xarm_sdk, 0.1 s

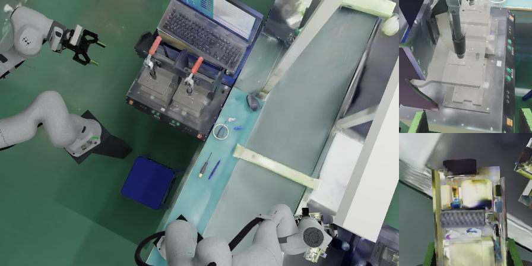R 485 -728 152, 23 -21 -95, -65 -76 1, 61. L 335 479 322, 40 -72 -57, -88 -48 -1, 85. Camera 274 -223 1441, 11 12 -99, 71 -70 0
right.set_servo_cartesian([484.6, -727.8, 152.4, 179.1, -18.3, -40.2])
right.set_gripper_position(590)
left.set_servo_cartesian([334.8, 479.0, 322.5, -179.2, -55.0, -61.7])
left.set_gripper_position(821)

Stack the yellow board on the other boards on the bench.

right.set_servo_cartesian([480.9, -820.5, 135.5, 179.6, -20.4, -57.3])
right.set_gripper_position(196)
left.set_servo_cartesian([334.8, 479.8, 321.3, -179.7, -55.0, -61.3])
left.set_gripper_position(825)
